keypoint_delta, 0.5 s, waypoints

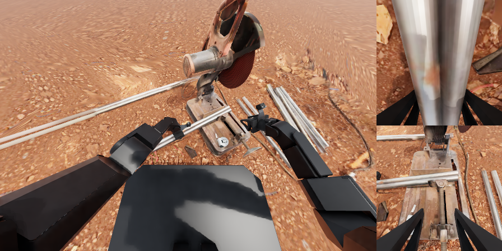R 325 500 322, -33 64 70, 91 1 41, 50. L -67 723 327, 12 99 4, 43 -2 -90, 55. Base. Camera 787, 0 87 49, 100 0 0

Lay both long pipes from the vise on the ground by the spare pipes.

R500500500496500498504500502 L482478499468500524504500449
